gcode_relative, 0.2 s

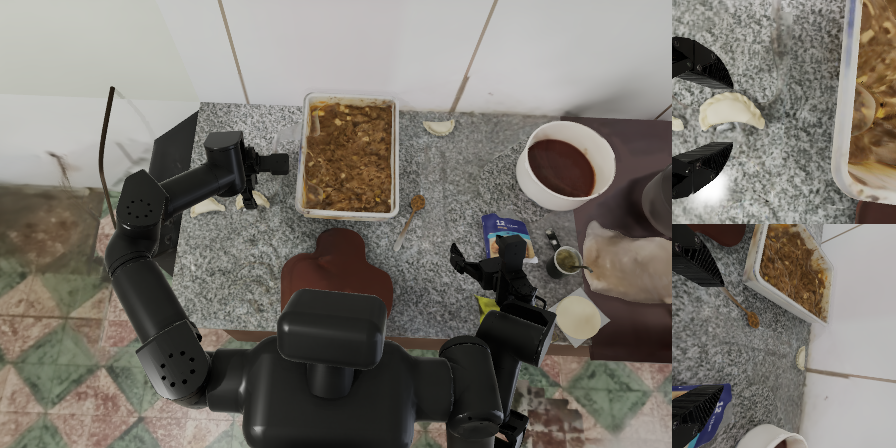R 373 -336 204, 78 21 -59, 25 -97 -3, 105. L 533 251 68, 3 -4 -100, -99 -10 -3, 63. Camera -40 -5 1356, 36 1 -93, 4 -100 1

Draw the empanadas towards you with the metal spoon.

T2 G91 G1 X4.2 Y6.7 Z-3.9 A0.6 B0.4 C-0.8 S63.6
